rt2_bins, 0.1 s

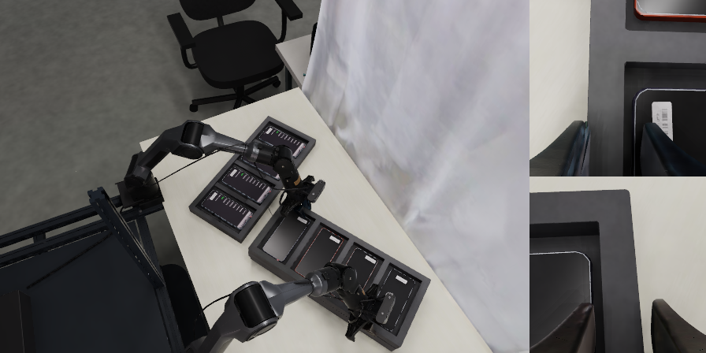R 449 -407 94, 31 -55 -78, -86 -52 2, 28. L 440 -17 95, 21 -38 -90, -86 -50 1, 28. Camera 79 -502 1200, 23 50 -84, 91 -41 0

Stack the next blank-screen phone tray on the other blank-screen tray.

0 128 128 134 128 128 128 183 128 129 134 128 128 128 183
